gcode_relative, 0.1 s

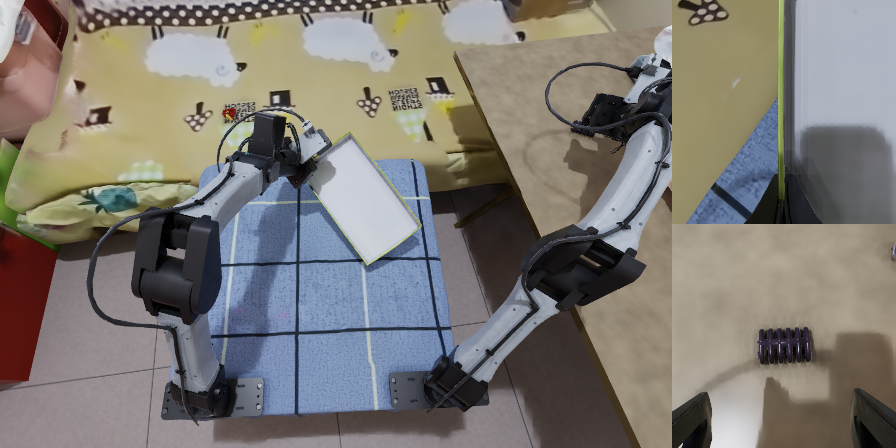R 466 -570 345, 65 -31 -70, -43 -90 0, 70. L 509 20 176, 52 -53 -66, -81 -56 -19, 2. Camera -1 -6 865, 44 -3 -90, -4 -100 2

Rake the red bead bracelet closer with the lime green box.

T1 G91 G1 X0.0 Y0.0 Z0.0 A0.0 B0.0 C0.0 S69.9
T2 G91 G1 X18.7 Y11.2 Z18.1 A-1.3 B-5.6 C2.0 S0.4
